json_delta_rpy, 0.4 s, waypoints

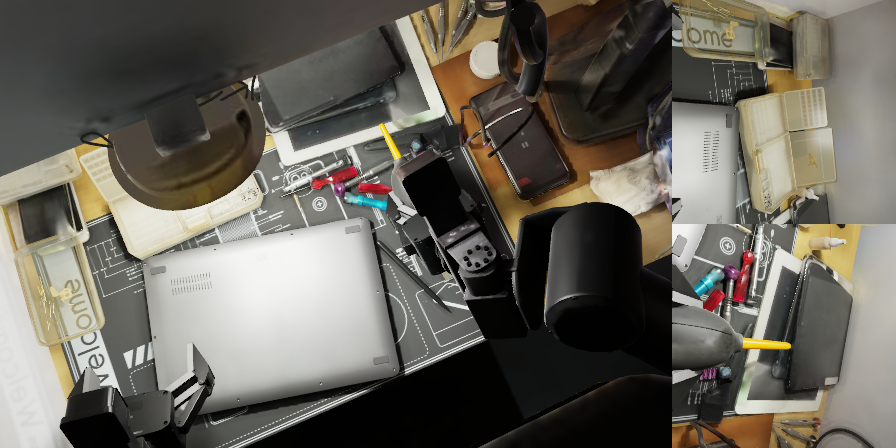R 318 -137 89, 69 -1 -72, 14 -98 15, 43. L 262 225 109, 81 -13 -57, -16 -99 0, 107. Camera 170 29 841, 19 -8 -98, -38 -93 0

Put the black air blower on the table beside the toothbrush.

{"right": {"position": {"x": -109.7, "y": -103.3, "z": -26.1}, "rotation": {"roll": 5.3, "pitch": 6.9, "yaw": 8.1}, "grip": 0.30}}
